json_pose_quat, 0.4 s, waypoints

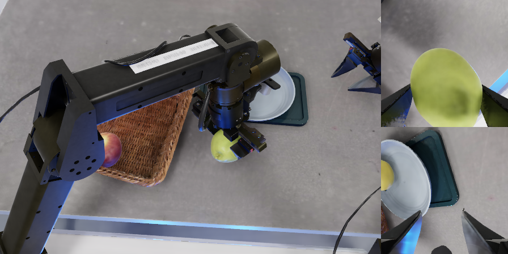R 404 -297 134, 18 46 -87, -36 -79 -49, 44. L 250 -52 110, -6 -10 -99, -75 -65 11, 68. Camera -109 2 720, 54 3 -84, 5 -100 0
{"right": {"position": [0.404, -0.297, 0.134], "rotation": [0.251, -0.946, 0.202, -0.043], "gripper": 0.044}, "left": {"position": [0.250, -0.052, 0.110], "rotation": [0.059, 0.908, -0.415, -0.007], "gripper": 0.068}}

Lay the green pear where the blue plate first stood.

{"right": {"position": [0.404, -0.297, 0.133], "rotation": [0.252, -0.945, 0.203, -0.046]}, "left": {"position": [0.248, -0.092, 0.079], "rotation": [0.052, 0.905, -0.422, -0.029], "gripper": 0.048}}
